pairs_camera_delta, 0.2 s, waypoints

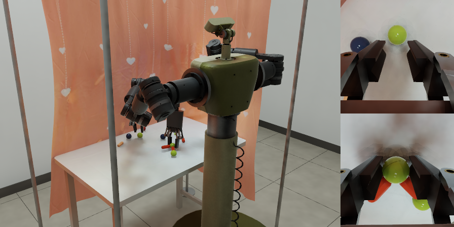R 17 179 1948, -6 98 18, 86 14 -48, 33. L -189 98 2054, 2 77 64, 100 4 -8, 29. Camera 863, 0 -94 -34

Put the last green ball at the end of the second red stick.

R: position x=+2 y=+3 z=-4 rotation rx=-0.7 ry=-0.2 rz=-0.2 grip=-8 | L: position x=+0 y=-2 z=+2 rotation rx=+0.2 ry=+0.9 rz=+0.0 grip=+2
